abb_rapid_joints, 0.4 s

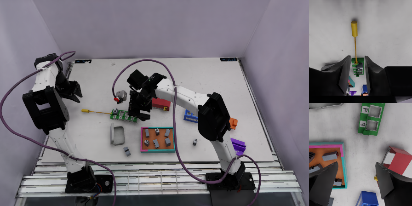R joints 50 123 111 -57 -13 -37, 298 74 117, 6 41 -91, 100 -2 6, 74. L joints 19 121 110 -77 -1 -61, 390 404 117, 4 2 -100, 98 -18 3, 30. Camera -172 7 881, 56 1 -83, -2 -100 -2
T_ROB_R: MoveAbsJ [49.9,123.0,111.5,-57.2,-12.6,-37.1], vmax, fine, tool0;
T_ROB_R: g_MoveTo 73.8;
T_ROB_L: MoveAbsJ [18.8,120.8,109.8,-76.5,-0.5,-61.0], vmax, fine, tool0;
T_ROB_L: g_MoveTo 29.9;

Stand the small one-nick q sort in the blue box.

T_ROB_R: MoveAbsJ [58.8,120.7,110.0,-77.6,-0.1,-50.6], vmax, fine, tool0;
T_ROB_R: g_MoveTo 37.8;
T_ROB_L: MoveAbsJ [18.9,120.8,109.0,-77.9,0.3,-60.4], vmax, fine, tool0;
T_ROB_L: g_MoveTo 30.4;
